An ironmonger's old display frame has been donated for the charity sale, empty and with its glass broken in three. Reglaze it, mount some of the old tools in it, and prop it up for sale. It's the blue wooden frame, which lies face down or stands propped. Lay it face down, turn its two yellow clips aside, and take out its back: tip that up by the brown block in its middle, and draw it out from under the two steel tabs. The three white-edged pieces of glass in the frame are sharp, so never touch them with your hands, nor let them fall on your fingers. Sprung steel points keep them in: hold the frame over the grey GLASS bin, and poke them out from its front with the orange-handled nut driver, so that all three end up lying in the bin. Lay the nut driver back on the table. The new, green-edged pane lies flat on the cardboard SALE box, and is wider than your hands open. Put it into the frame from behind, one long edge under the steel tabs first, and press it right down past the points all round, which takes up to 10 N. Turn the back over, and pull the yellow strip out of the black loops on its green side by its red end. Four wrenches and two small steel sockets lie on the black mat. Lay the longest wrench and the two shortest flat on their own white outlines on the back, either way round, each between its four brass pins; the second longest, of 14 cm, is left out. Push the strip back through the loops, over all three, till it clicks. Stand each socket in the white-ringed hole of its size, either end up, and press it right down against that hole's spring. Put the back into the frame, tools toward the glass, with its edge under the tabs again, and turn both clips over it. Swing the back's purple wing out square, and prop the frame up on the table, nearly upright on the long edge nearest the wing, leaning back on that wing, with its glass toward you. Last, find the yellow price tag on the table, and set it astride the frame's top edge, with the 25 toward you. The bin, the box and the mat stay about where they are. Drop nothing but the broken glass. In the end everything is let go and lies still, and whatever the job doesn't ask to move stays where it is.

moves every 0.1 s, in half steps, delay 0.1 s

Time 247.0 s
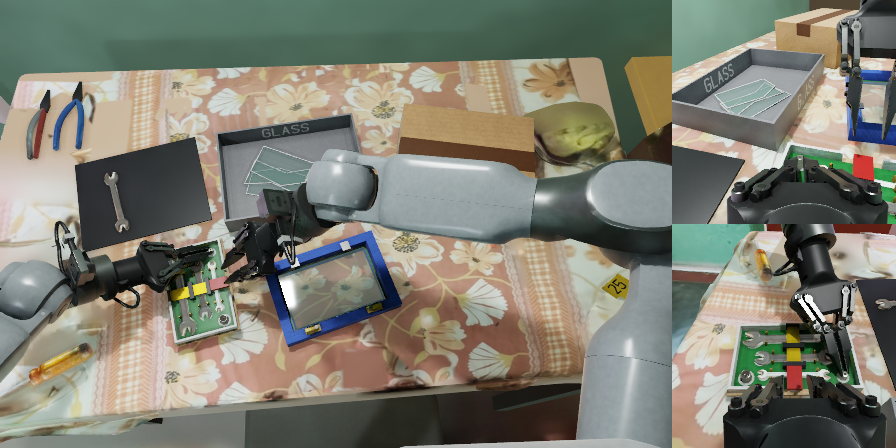C567 R453715318436575483472498596028e587630308 L445724333576547546551500414008e371642226

L494508495
L496506498
L496506498
L496504498
L496504498
L496506498
L496506498
L496504498
L496504498
L496506498
L496506498
L496504498
L496504498
L496506498
L496506498
L496504498
L496504498
L496506498
L496506498
L496504498
L496504498
L496506498
L496506498
L496504498
L498502498500500500514
L500500500500500500507
L500500500500500500505
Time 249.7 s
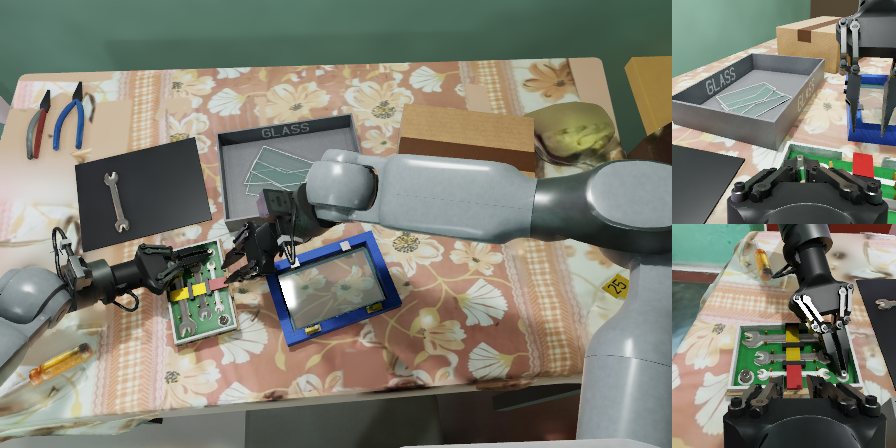C567 R453715318436575483472498596028e587630308 L445724333577545546552500415012e371642226

hold
L502490502493500509500
L504480502488500519500
L508474501495502512500
L510478497
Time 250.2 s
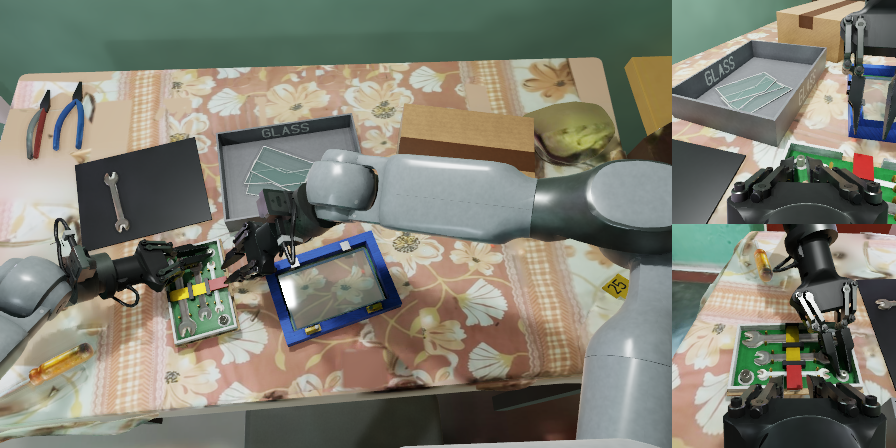C567 R453715318436575483472498596028e587630308 L445723333573553544552499415015e371641225

L507494489
L507498487
L505504490
L501510494
L500512498
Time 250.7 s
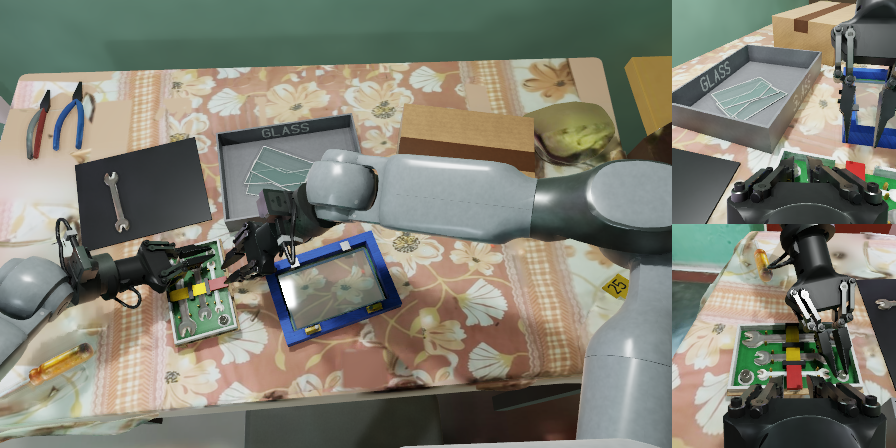C567 R453715318436575483472498596028e587630308 L447722332573553544552500414015e371641224

L498512500
L498508498
L496510496
L496510496
L496510496
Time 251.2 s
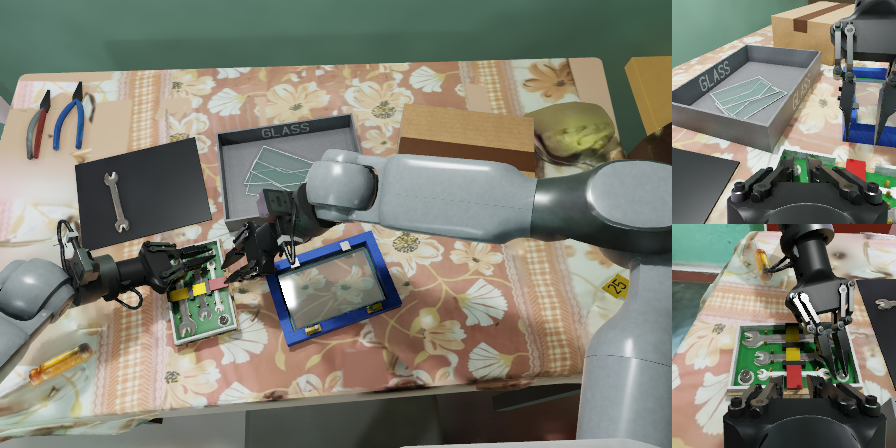C567 R453715318436575483472498596028e587630308 L447723332573552544551500414015e371641224

L498496498
L498482498
L485450488
L474420481
L481440492
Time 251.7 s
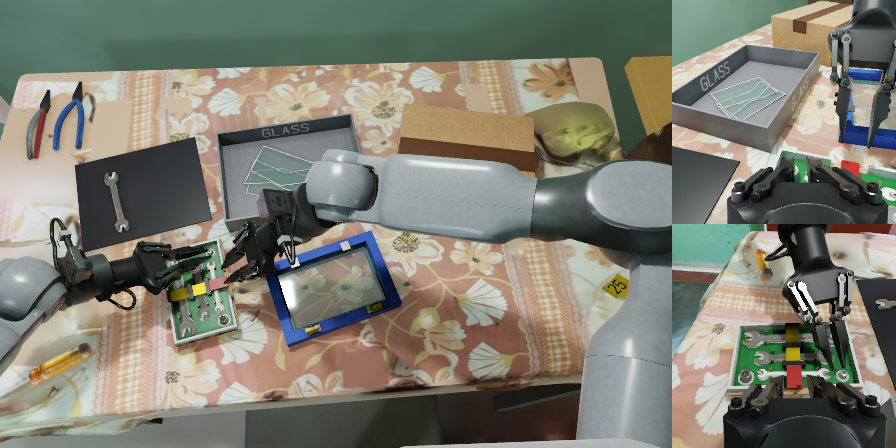C567 R453715318436575483472498596028e587630308 L444718330573553543552499414015e371639222

L498476500
L506494497
L506494499
L504494498
L504494498
L504494498
L504494498
L504494500
L502494500
L502496500
L502496500
L502496500
L502496500
L502496500
hold
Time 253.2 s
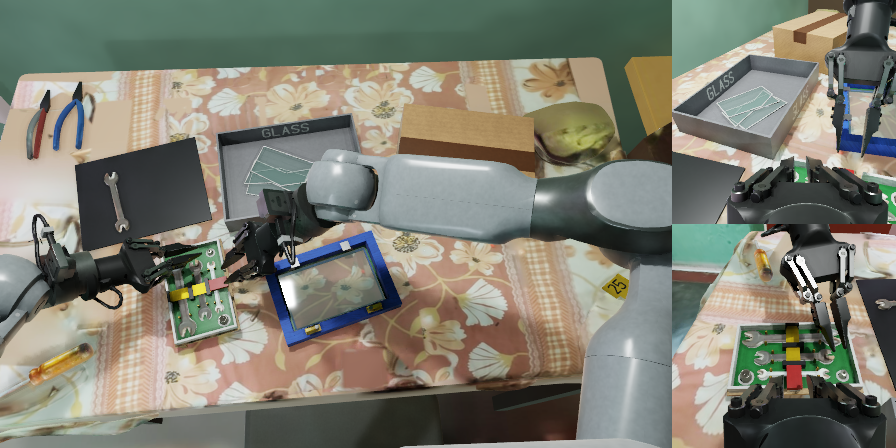C567 R453715318436575483472498596028e587630307 L443713329573553543552499414015e371637218

hold
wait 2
R520490502513500509519
R538482504526500517519
R554478501528500519514
R556478502528500521500
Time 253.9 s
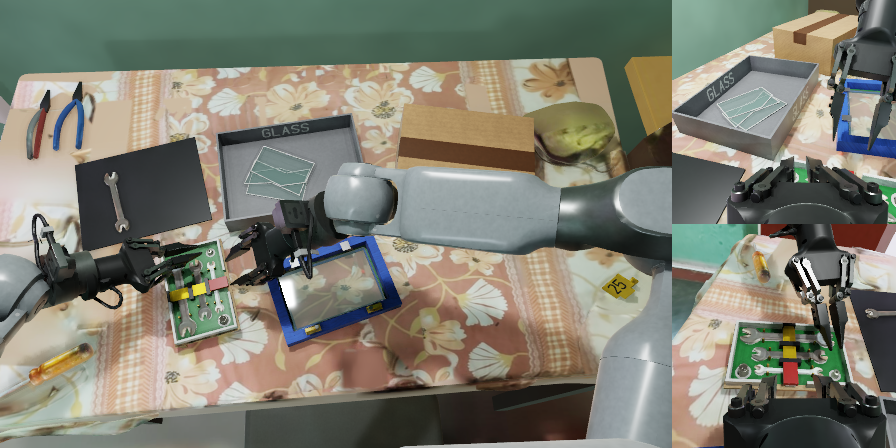C567 R457713319430571492472484595044e595630304 L443713329573553544552499414015e371637218

R556480504530502521500
R558482502528502521500
R556482500528500519500
R558482504528502519500
R556482502528502521500
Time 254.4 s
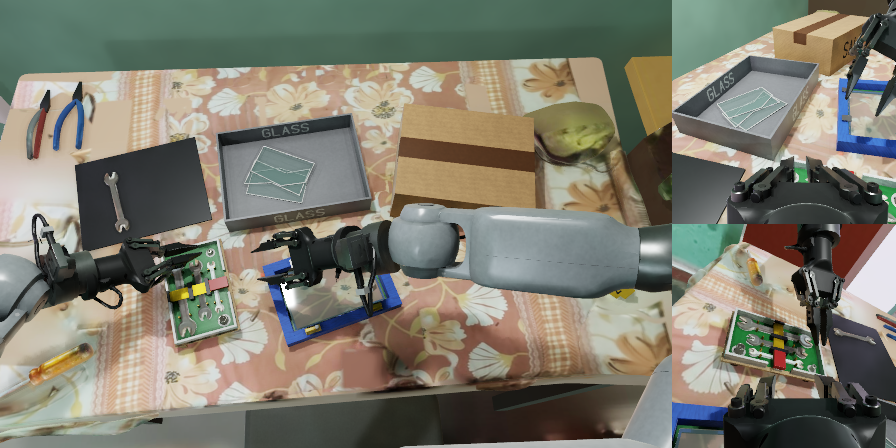C567 R469706320418556509478453586046e616631293 L443713329573553544552500414015e371637218

R556484500528502521500
R556486502526502519500
R556484502526502519500
R556484504528502521500
R556486502528502521500
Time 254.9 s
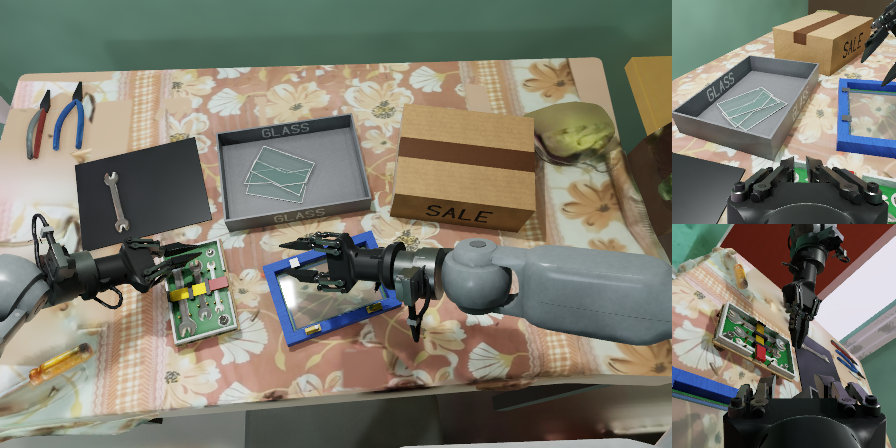C567 R481700321409535522489428569046e631636280 L443713329573553544552500414015e371637218

R556490504526502519500
R556488504526502519500
R556488507528502519500
R556490505528502519500
R556490505528502519500
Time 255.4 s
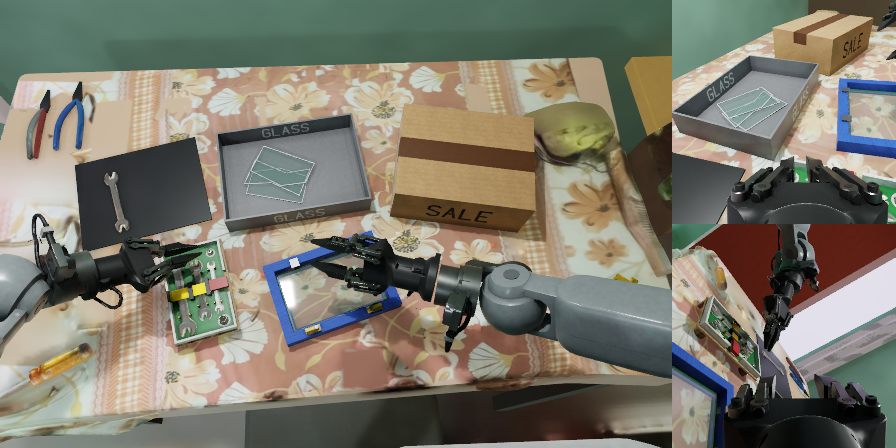C567 R494694321404510528504411546046e639640268 L443713329573553544552500414015e371637218

R554490505526502519500
R554488505526500519500
R552488505528500519500
R547488509526502519500
R538492506521502516500
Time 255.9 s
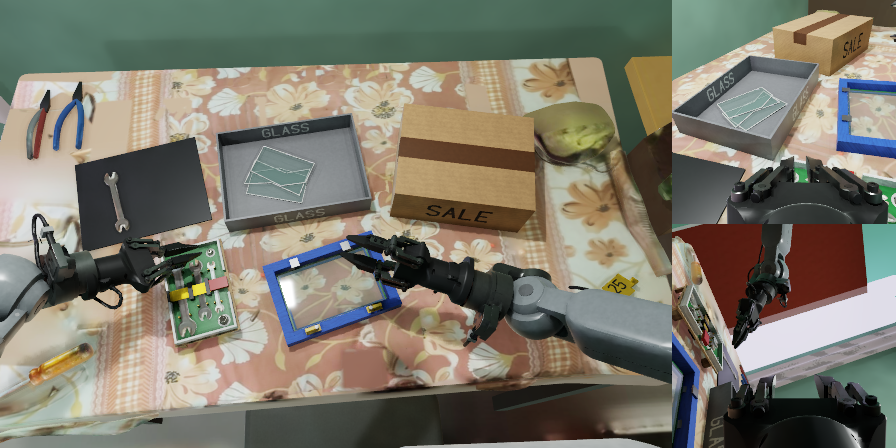C567 R507688322405485527522405521046e641644264 L443713329573553544552500414015e371637218

R528494503517500512500
R514498501510500505500
R512496503510500505500
R512492499511498507500
R512496501510500505500
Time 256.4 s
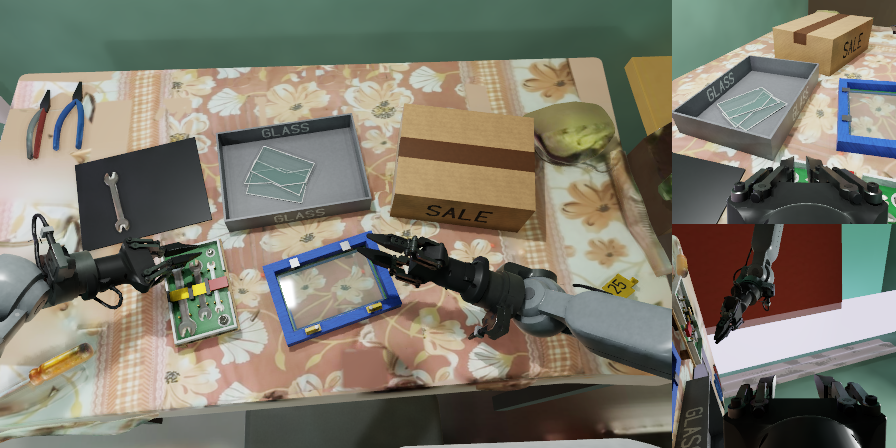C567 R513686322407473525530405509046e640647265 L443713329573553544552500414015e371637218

R510496501508500505500
R508496501506500505500
R506498503506500505500
R506496501506500505500
R506496501506500505500
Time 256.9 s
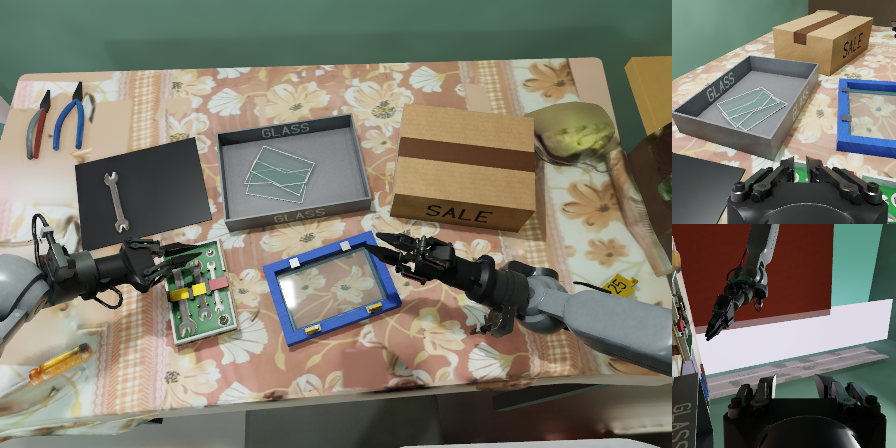C567 R516685322408468523534406503046e639648265 L443713329573553544552500414015e371637218

R504496500
hold
hold
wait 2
L502500500e500500502
L510504499496504500500e501502512
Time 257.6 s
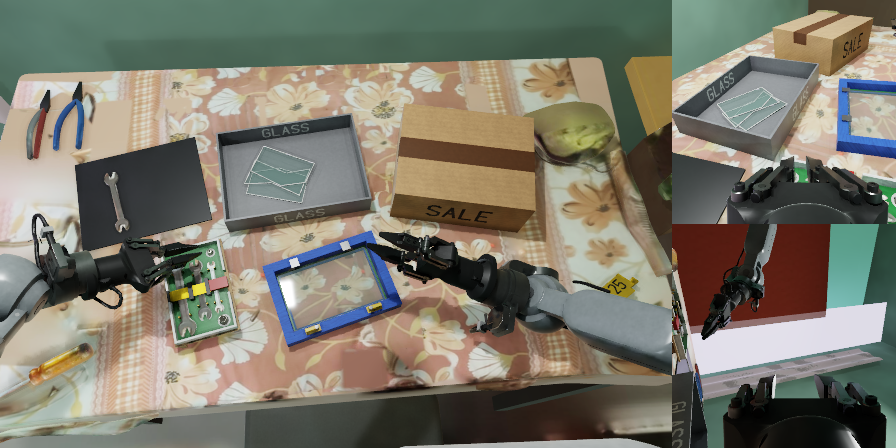C567 R517685322409466522535407501046e639649266 L443713329573553544552500414015e371637219

L520508496492512501500e501506528
L528510497492518501500e502504544
L524510498490520503500e503498553
L518510498487522507500e504488559
L506504499487522513500e508476563
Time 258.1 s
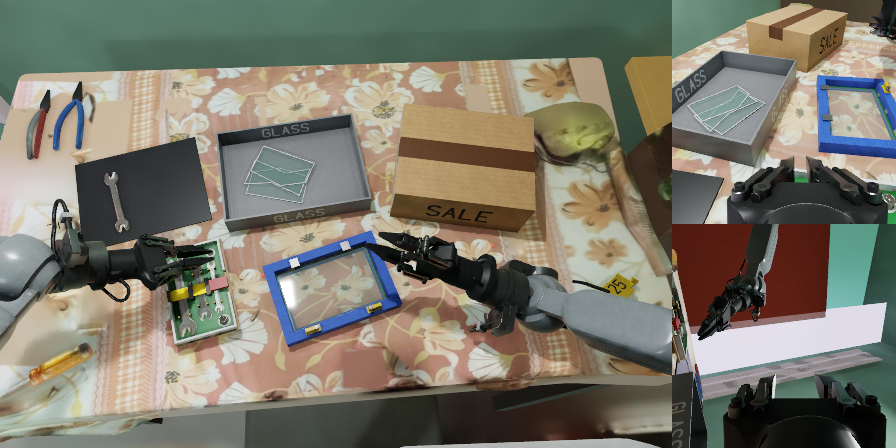C567 R517685322409466522536407501046e639649266 L449714327577556529539493408015e371637227

L492498499488522515500e508464559
L480494502488518517500e511456553
L468492503488514519500e512452545
L462488502490512519500e511454535
L461488504494508516500e510460523
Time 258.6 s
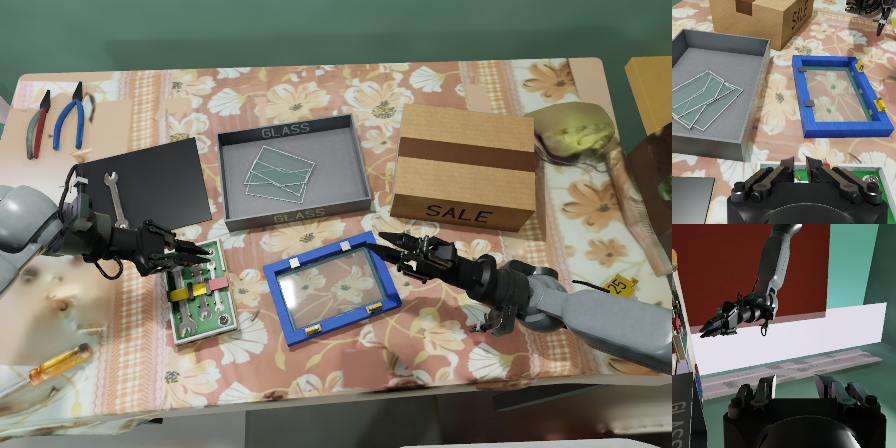C567 R517685322409466522536407501046e639649266 L447713326573568508524486404015e374629239

L473492505497504510500e507474513
L488498503e503488506
L496500502
hold
hold
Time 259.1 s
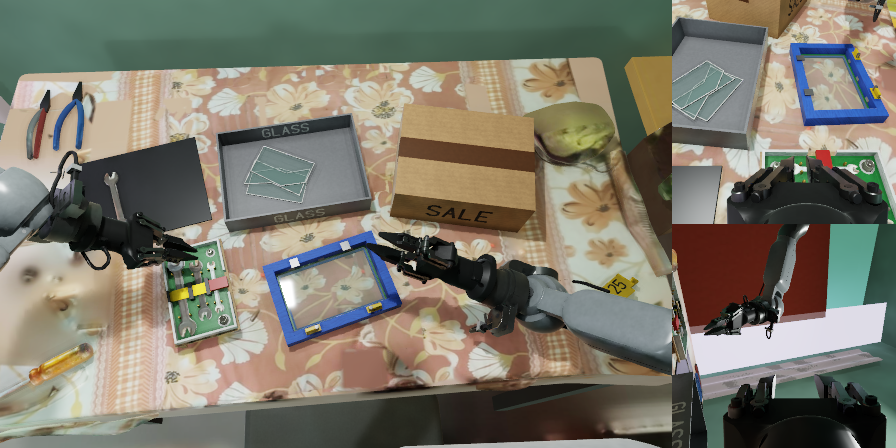C567 R517685322409466522536407501046e639649266 L443711326569572505522486404015e375623243

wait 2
L510502501498500504500e505492511
L540506502495502512500e515472534
L571512495494506522500e530442559
L578520480492510535500e551410575
L550530461493508550500e569386575
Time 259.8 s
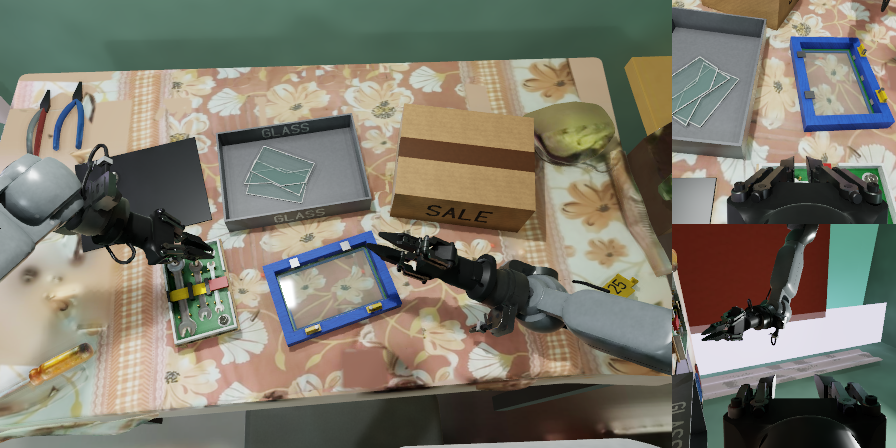C567 R517685322409466522536407501046e639649266 L451713327560580502523485404015e380615250

L505532448494506560500e582372562
L452526441496502566500e590372543
L417512448500500564500e590384523
L410498457503498555500e576406505
L435492469502498536500e548442499
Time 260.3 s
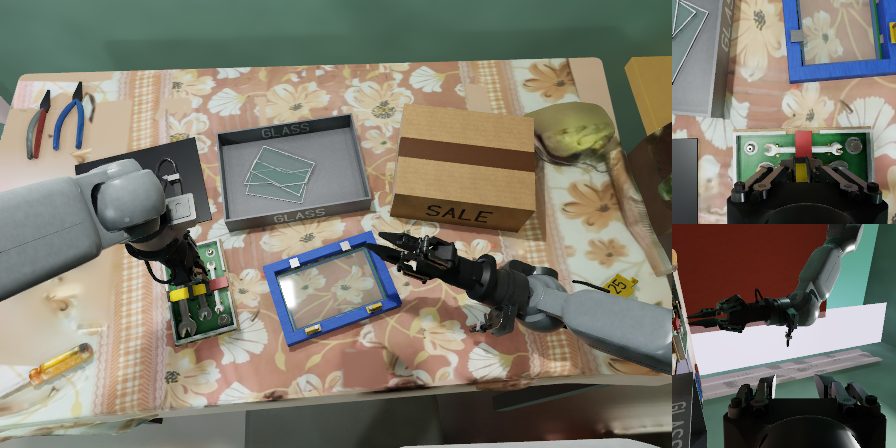C567 R517685322409466522536407501046e639649266 L444718317511599499528496404015e399587263

L474496483501500514500e520476498
L495500493
hold
hold
hold
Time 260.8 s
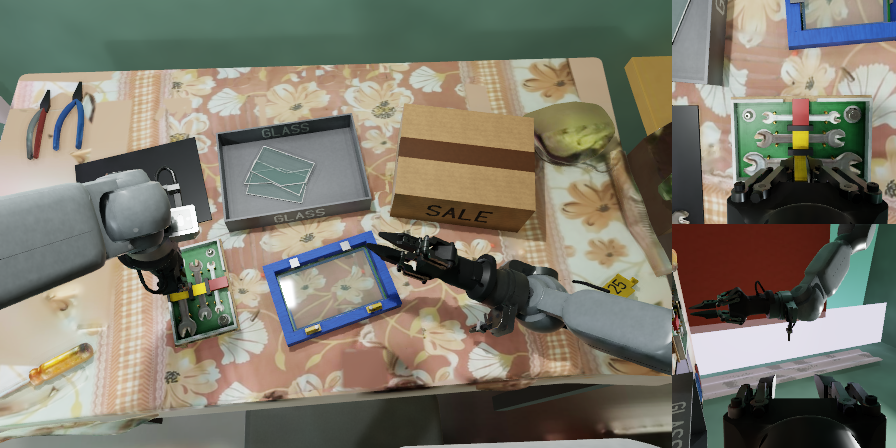C567 R517685322409466522536407501046e639649266 L438717314500600500529500404015e404580263

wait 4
L500500500500500500530
L500500500500500500530
L500500500500500500521
L500500500500500500505
hold
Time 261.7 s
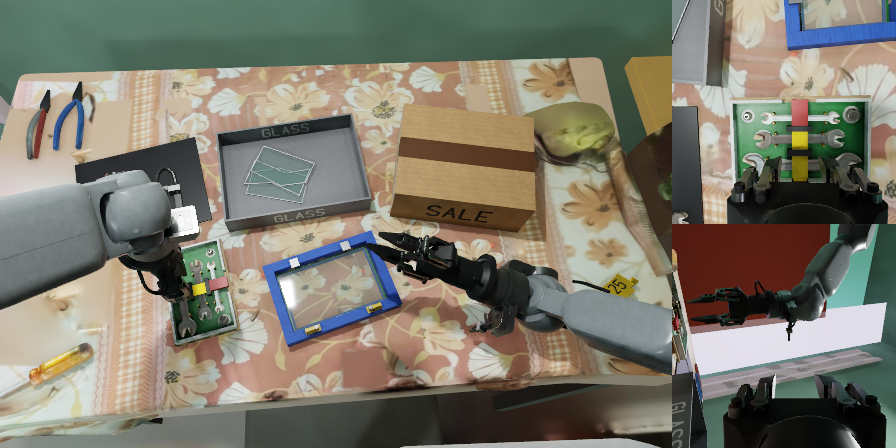C567 R517685322409466522536407501046e639649266 L438717314500600500529500404043e405580263

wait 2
L500512500
L500520500
L500524498e536488526
L500518500e548478527
L492516501
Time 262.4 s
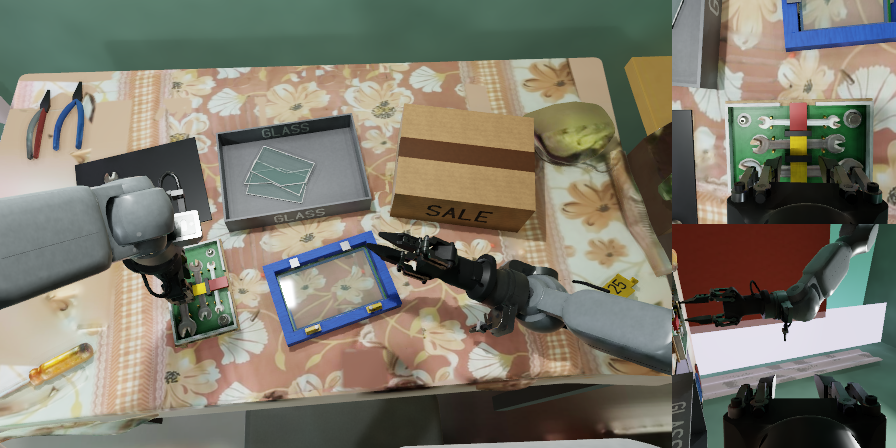C567 R517685322409466522536407501046e639649266 L439721313501600500529499404043e408580265

L494514501
L498516500e530492519
L500516500e538488522
L494508501
L496504500
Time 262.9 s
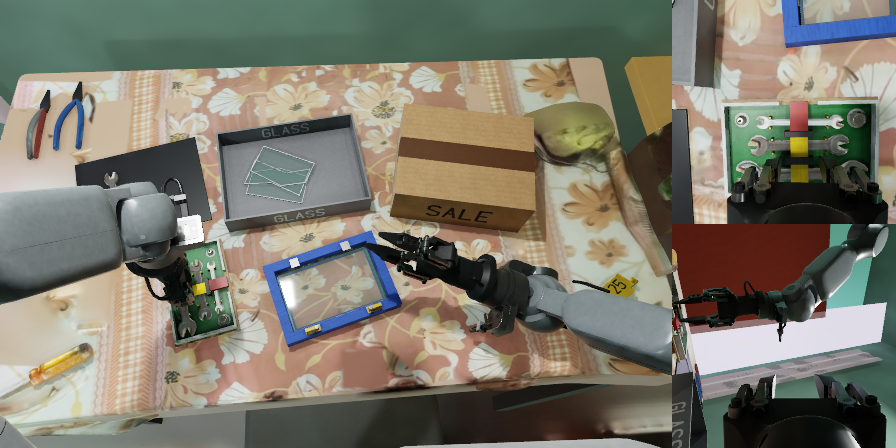C567 R517685322409466522536407501046e639649266 L438724313500600500529500404043e415577269

hold
hold
hold
L500500502500500500460
L500500502500500500460
L500500502500500500468
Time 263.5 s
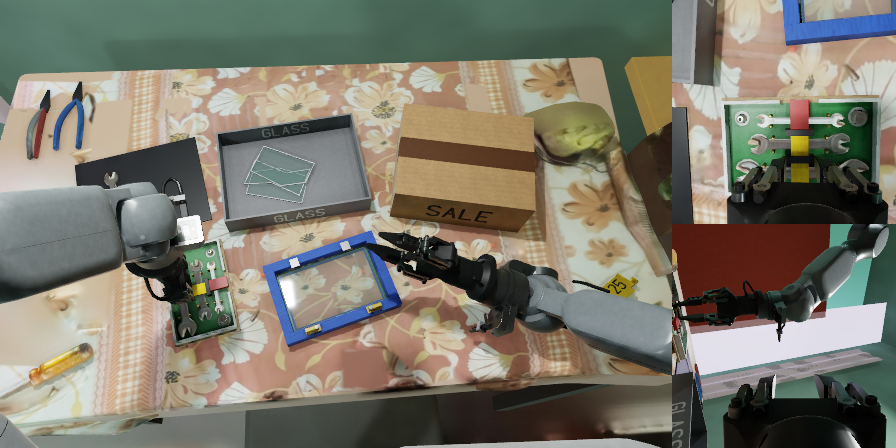C567 R517685322409466522536407501046e639649266 L438724313500600500529500404032e415577269

L500500500500500500470
L500500500500500500469
L500500500500500500469
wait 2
L500486500
L500470500
L500440502
L500420502e537442455
L500444504e533456471
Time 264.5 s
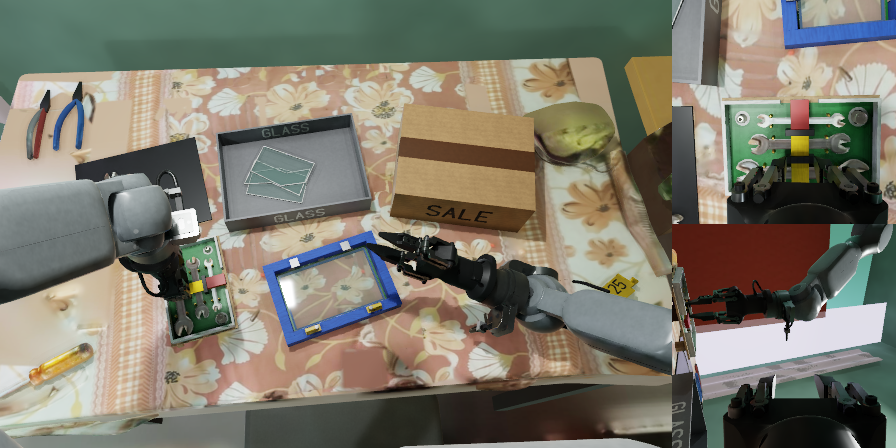C567 R517685322409466522536407501046e639649266 L438717313501600499529499404032e416573266

L498480504
L498500496
hold
hold
L514502499498500496490e496504502
L548508501498504482490e487512507
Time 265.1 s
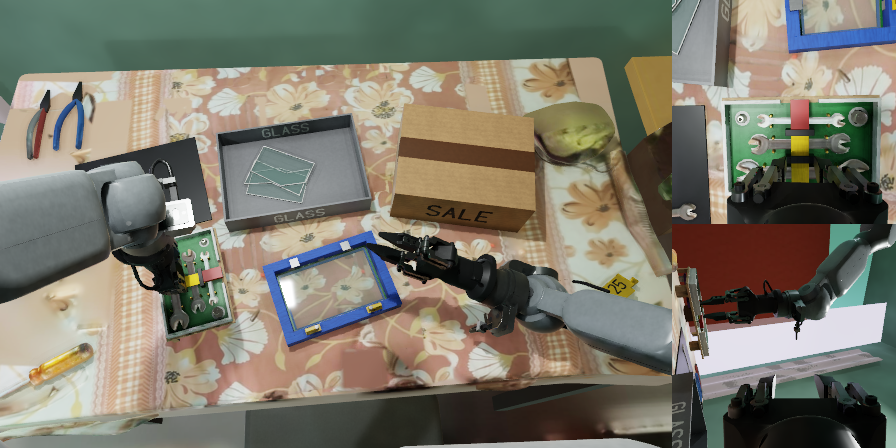C567 R517685322409466522536407501046e639649266 L438712314500600500529500404032e419569263

L598512510500508462490e475524512
L633504515501510446490e462536514
L659488518502512434490e454548516
L667466522505512428490e448554515
L662440526509510425490e446560513
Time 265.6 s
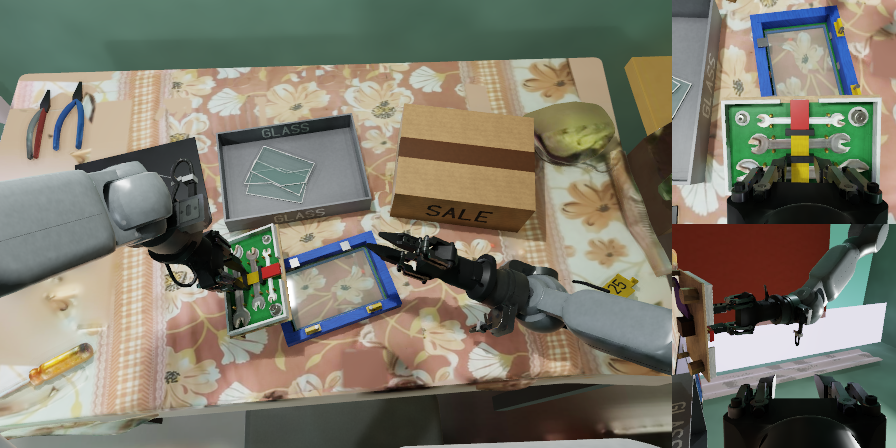C567 R517685322409466522536407501046e639649266 L469712316542591498517490402032e412577266

L646418530511508425490e449560509
L619402532515508427490e451560505
L587398535517504433490e456556502
L557406532515502445490e464548498
L534426525514500459490e472536497
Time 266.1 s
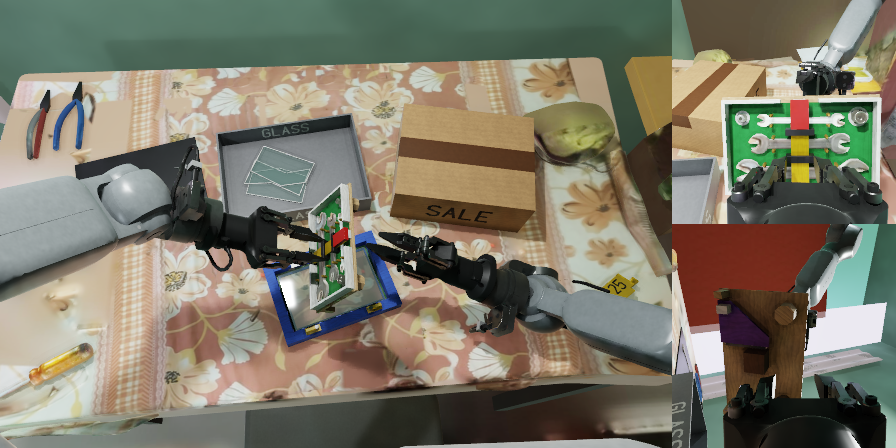C567 R517685322409466522536407501046e639649266 L500690322588548502505495400032e400591268

L518452518509498475490e482522496
L507478509503498490490e492510497
L502490504
L502494504
L500494504
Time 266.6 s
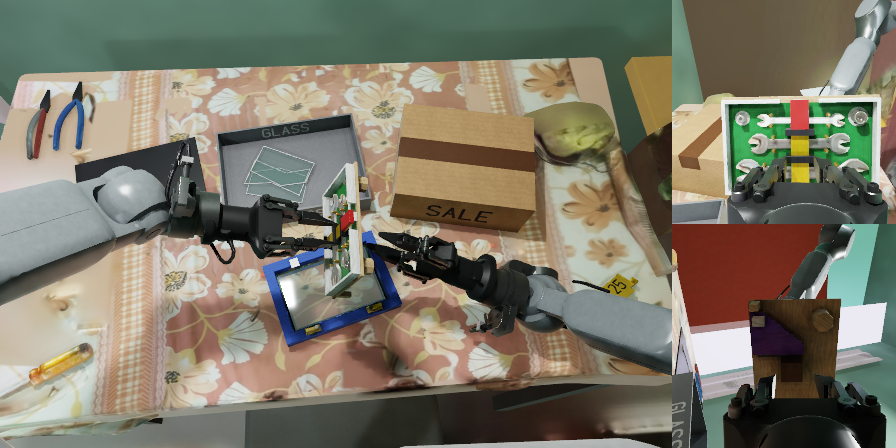C567 R517685322409466522536407501046e639649266 L503683325594535504505499400032e397595268

L500494504
L500494504
L500494502
L500494502
L502496502
L502496502
L502496502
L502496502
L502496502
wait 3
R485496505
R473492507
R469488507
R473488505
R480490504
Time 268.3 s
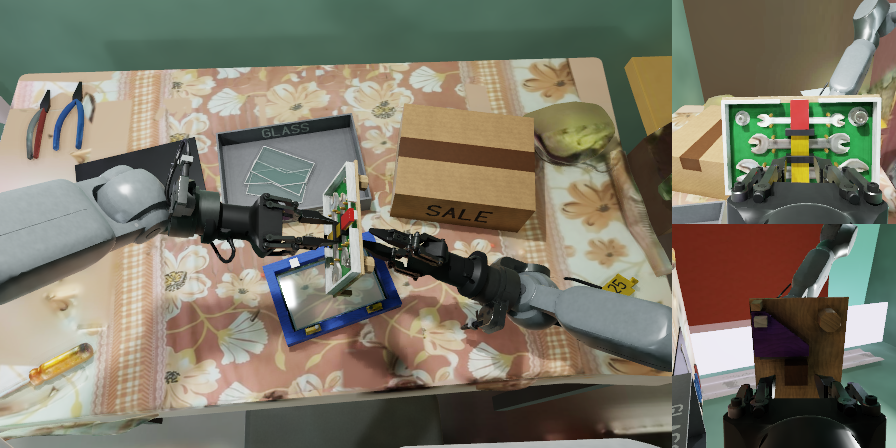C567 R513684324409466523535406501046e638650268 L503682325594534504505499400032e397595267

R483492504
R487492505
R488494503
R488494503
R488494503
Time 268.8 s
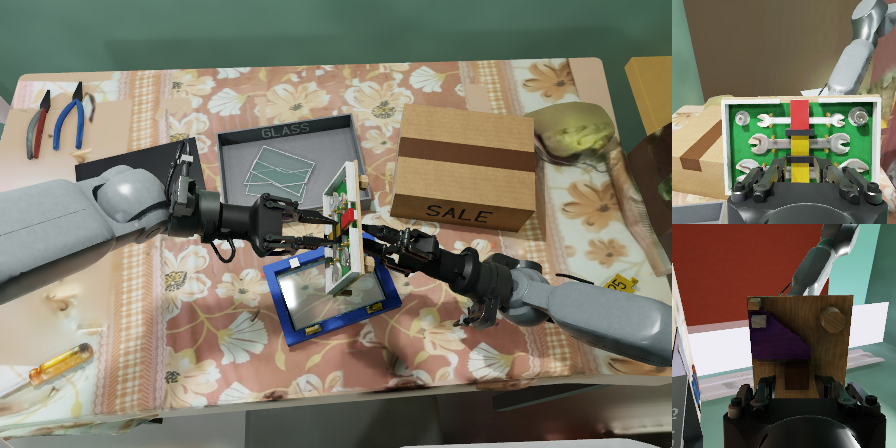C567 R509683325409466522535406501046e636650270 L503682325594534504505499400032e397595267

R490494503
R494494501
R496496502
hold
hold
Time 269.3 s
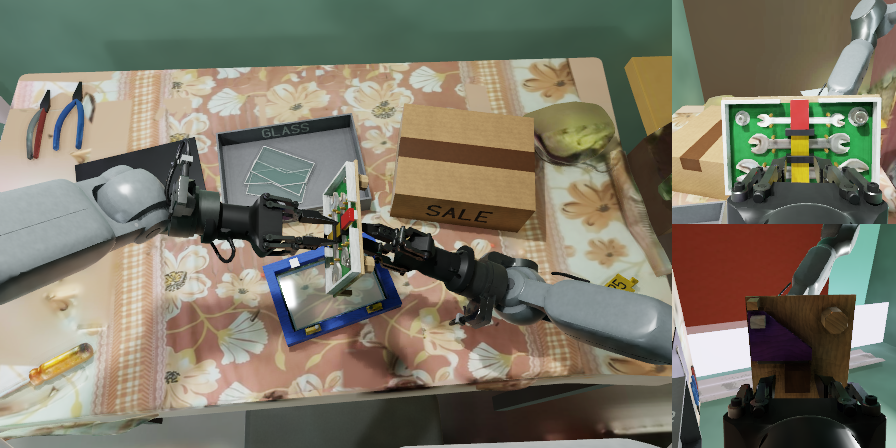C567 R508682325409466522536407501046e636650271 L503682325594534504505499400032e397595267

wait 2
R500498500500498500460
R500500500500498500460
R500500500500500500465
R500502498500500500474
R500502498500500500473
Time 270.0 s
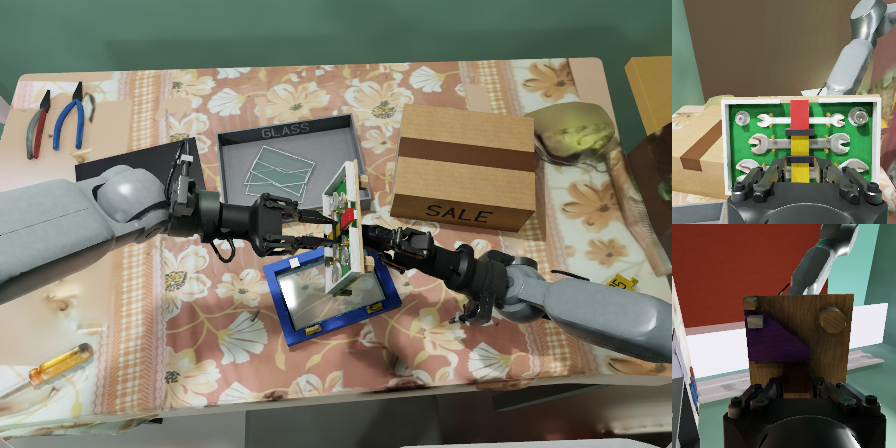C567 R508682325409465522536407502028e636650271 L503682325594534504505499400032e397595267

R500502498500500500473
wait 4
L500500500500500500514
L500500500500500500514
L500500500500500500512
R502494504 L496508498
R502494504 L496508498
R502494502 L498506498
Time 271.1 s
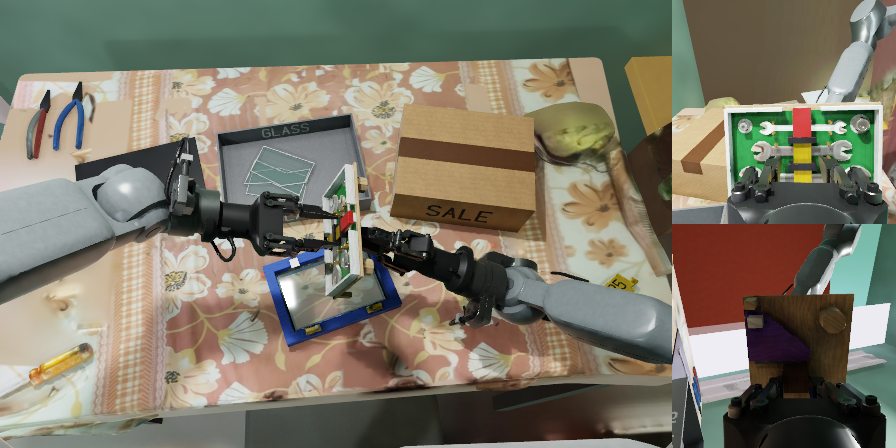C567 R508683325408466522535406502028e636650271 L503682326594534504505500400044e397595267

R500494502 L498504498
R500494502 L470496497499500506500
R500494502 L440488496499500510500
R500494502 L428480499501500510500
R500494502 L426488501500500522500
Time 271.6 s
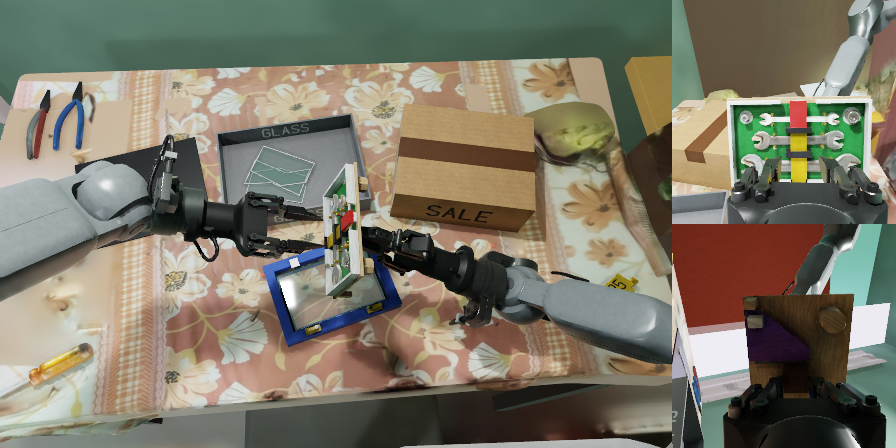C567 R508683325409466522535406502028e636650271 L496681324592538504504499400044e395593263

R500494500 L426496501499500532500
R500496500 L450492501502500524500
R500496500 L452496499500500522500
L446500495497500526500
L448498499500500524500
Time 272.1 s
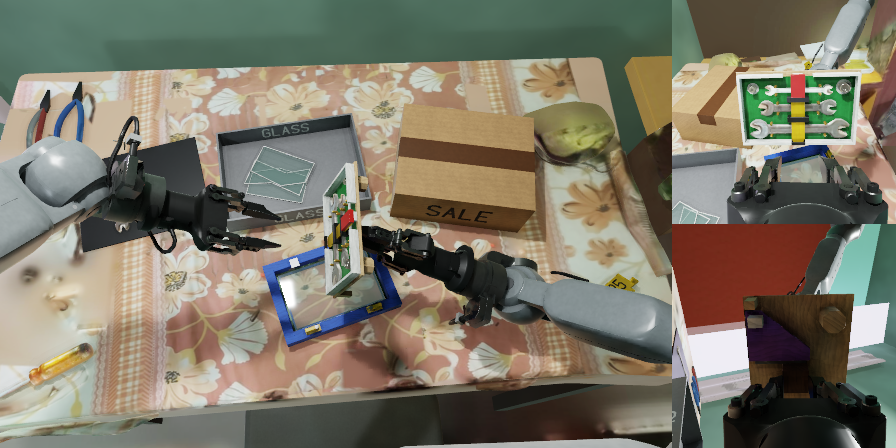C567 R508682325409466522535406502028e636650271 L480680324582557503505499400044e395585254

L470498501501500514500
L476500500501500512500
L472500499499502514500
L474498497499502512500
L478498502501500510500
